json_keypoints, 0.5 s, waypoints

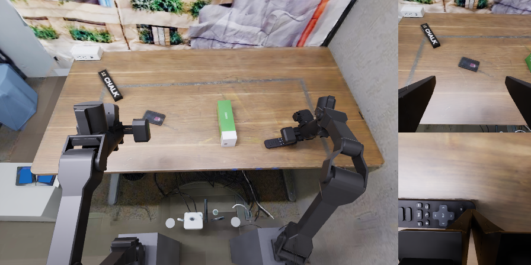R 418 -398 37, 27 5 -96, 14 -99 -2, 0. L 353 248 294, 78 -1 -62, -1 -100 0, 85. Camera 8 26 828, 49 -1 -87, -4 -100 -1
{"right": {"points": [385.3, -404.6, 152.6, 416.4, -388.2, 37.4, 419.1, -408.0, 37.1]}, "left": {"points": [259.6, 249.0, 368.5, 353.0, 195.7, 293.5, 353.7, 300.9, 293.5]}}

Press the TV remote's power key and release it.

{"right": {"points": [384.8, -404.0, 144.7, 415.8, -387.8, 29.5, 418.6, -407.6, 29.2]}, "left": {"points": [259.7, 249.0, 368.8, 353.0, 195.4, 293.8, 353.7, 301.2, 293.7]}}
